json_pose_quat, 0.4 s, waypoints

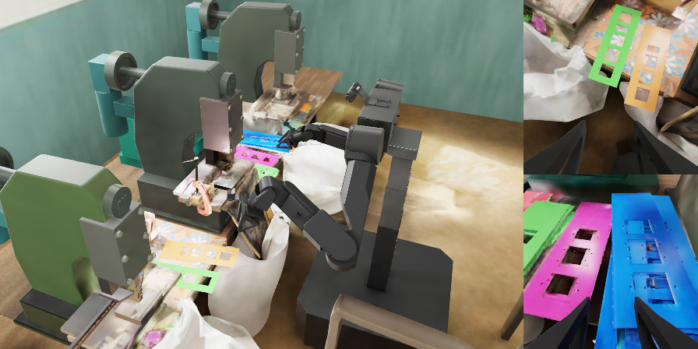R 495 -334 80, 85 15 -51, 17 -98 0, 45. L 335 470 245, 49 25 -84, 47 -88 0, 47. Camera -181 1524 1246, 32 -76 -56, -92 -38 0
{"right": {"position": [0.495, -0.334, 0.080], "rotation": [0.042, -0.865, -0.076, -0.495], "gripper": 0.045}, "left": {"position": [0.335, 0.470, 0.245], "rotation": [0.067, -0.930, -0.232, -0.278], "gripper": 0.047}}

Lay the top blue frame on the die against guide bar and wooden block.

{"right": {"position": [0.500, -0.343, 0.084], "rotation": [0.039, -0.862, -0.071, -0.500], "gripper": 0.046}, "left": {"position": [0.333, 0.475, 0.244], "rotation": [0.071, -0.933, -0.232, -0.266], "gripper": 0.048}}
